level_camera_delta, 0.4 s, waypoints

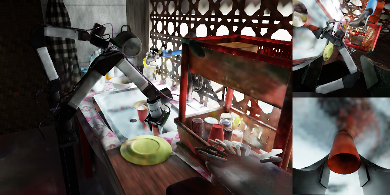R 53 614 1073, 23 91 34, 82 1 -57, 54. L -166 259 1337, 89 40 -23, 39 -92 -10, 86. Camera 550, 0 37 93, 100 0 0

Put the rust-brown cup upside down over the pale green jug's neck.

R500500500500500500460 L491515475474503503501
